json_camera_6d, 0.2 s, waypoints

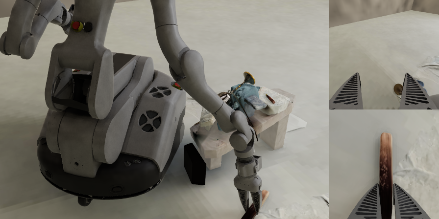R 346 396 1620, 19 89 42, 80 11 -59, 37. L -377 -352 2024, 23 16 96, 95 16 -25, 118. Base. Camera 1199, 0 -86 -51
{"right": {"position": [0.346, 0.396, 1.620], "rotation": [0.567, -0.449, 0.691, 0.801, 0.106, -0.589], "gripper": 0.037}, "left": {"position": [-0.377, -0.352, 2.024], "rotation": [0.199, -0.973, 0.118, 0.953, 0.164, -0.255], "gripper": 0.118}, "base": [0.000, 0.000, 0.000]}

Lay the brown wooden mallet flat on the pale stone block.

{"right": {"position": [0.346, 0.396, 1.621], "rotation": [0.567, -0.449, 0.691, 0.801, 0.106, -0.589], "gripper": 0.018}, "left": {"position": [-0.377, -0.352, 2.024], "rotation": [0.199, -0.973, 0.118, 0.953, 0.164, -0.255], "gripper": 0.118}, "base": [0.000, 0.000, 0.000]}
